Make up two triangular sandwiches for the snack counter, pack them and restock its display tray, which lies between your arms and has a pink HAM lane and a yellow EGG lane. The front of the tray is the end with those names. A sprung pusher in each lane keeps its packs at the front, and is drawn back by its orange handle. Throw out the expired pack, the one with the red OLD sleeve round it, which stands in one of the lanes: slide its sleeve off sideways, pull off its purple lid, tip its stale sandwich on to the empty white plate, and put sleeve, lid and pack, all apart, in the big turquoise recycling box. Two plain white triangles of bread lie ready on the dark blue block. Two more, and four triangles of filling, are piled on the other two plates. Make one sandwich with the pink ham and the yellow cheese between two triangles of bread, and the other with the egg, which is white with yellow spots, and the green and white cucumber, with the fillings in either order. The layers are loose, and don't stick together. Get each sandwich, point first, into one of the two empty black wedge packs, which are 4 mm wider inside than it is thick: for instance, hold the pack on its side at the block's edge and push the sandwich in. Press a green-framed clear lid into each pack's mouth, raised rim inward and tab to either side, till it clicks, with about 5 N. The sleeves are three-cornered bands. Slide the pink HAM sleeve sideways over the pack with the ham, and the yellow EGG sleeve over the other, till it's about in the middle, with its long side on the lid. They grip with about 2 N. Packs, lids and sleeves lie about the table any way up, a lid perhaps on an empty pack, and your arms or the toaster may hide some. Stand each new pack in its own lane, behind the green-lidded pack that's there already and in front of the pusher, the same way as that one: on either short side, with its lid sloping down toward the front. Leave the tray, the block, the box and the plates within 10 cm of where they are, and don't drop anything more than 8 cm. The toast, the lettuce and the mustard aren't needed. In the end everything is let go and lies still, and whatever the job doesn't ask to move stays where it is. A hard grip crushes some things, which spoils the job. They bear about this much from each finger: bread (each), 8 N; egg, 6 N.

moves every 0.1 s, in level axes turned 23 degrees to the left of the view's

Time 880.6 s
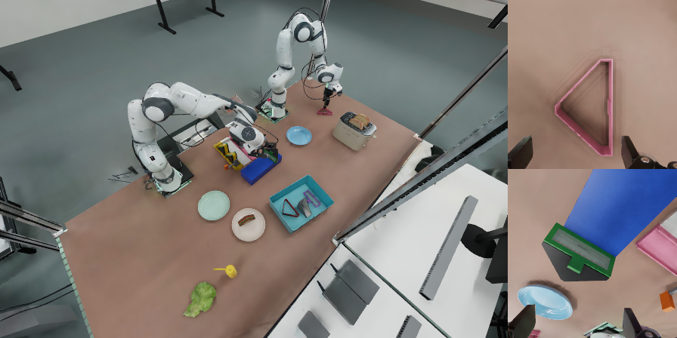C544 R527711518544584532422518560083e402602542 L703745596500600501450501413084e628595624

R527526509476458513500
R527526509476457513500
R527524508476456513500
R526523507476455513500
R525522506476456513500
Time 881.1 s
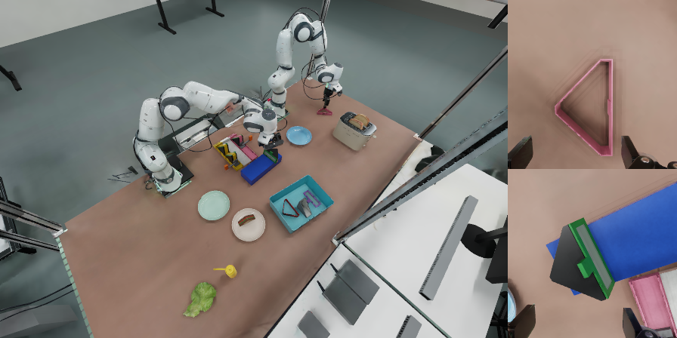C544 R534718523516597519401515507083e416613547 L703745596500600501450501413084e628595624

R524520505477457513500
R520518503482465511500
R516515501486471509500
R509511497491481507500
R503507495495488505500
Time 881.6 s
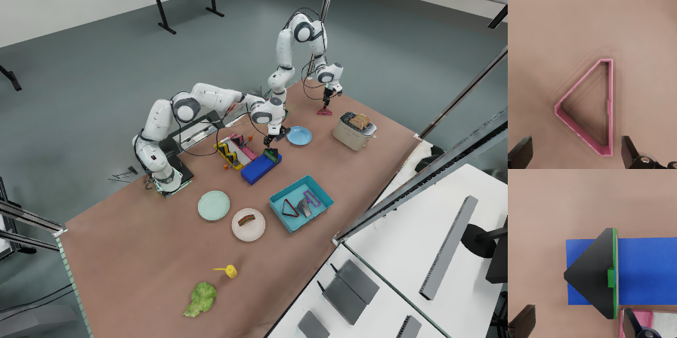C544 R541722526503600501404503471083e426624552 L703745596500600501450501413084e628595624

R499504494499493504500
R496502495500495504500
R495502496501496504500
R495503497501497503500
R497504498501498502500
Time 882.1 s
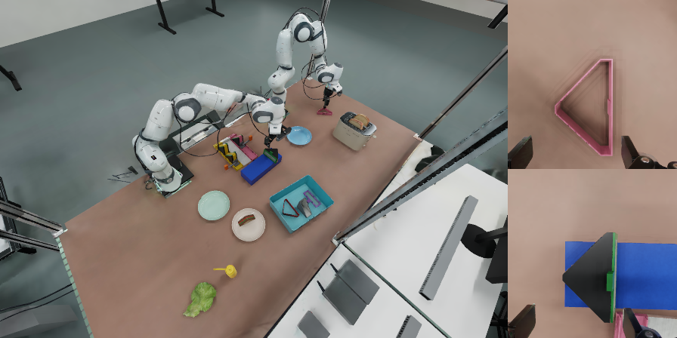C544 R541722525501600499406500466083e427625552 L703745596500600501450501413084e628595624

R499504498
R500503499
hold
hold
R501499502
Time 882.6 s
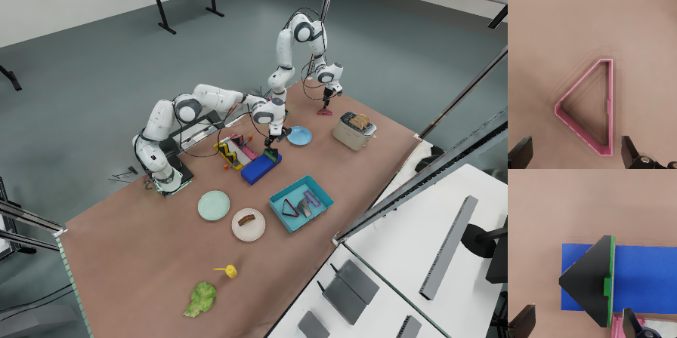C544 R541724523500600499406499465083e427626552 L703745596500600501450501413084e628595624

R501499503
R500500503
R500500503
R500500503
R500500503
R500500503
R500504501
R500507499
R500515493
R501523489
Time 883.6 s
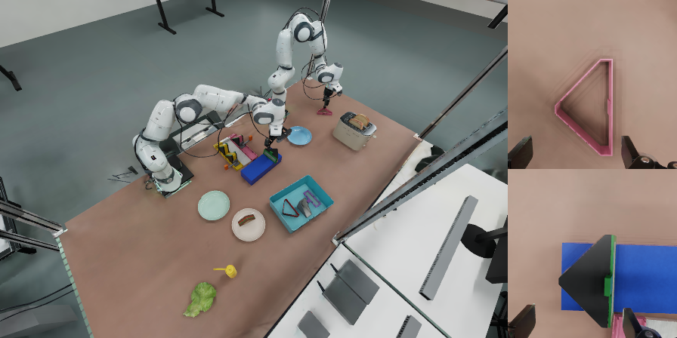C544 R540725523499600500406499466083e428627551 L703745596500600501450501413084e628595624

R502528486
R504530485
R505525488
R506518492
R506511496
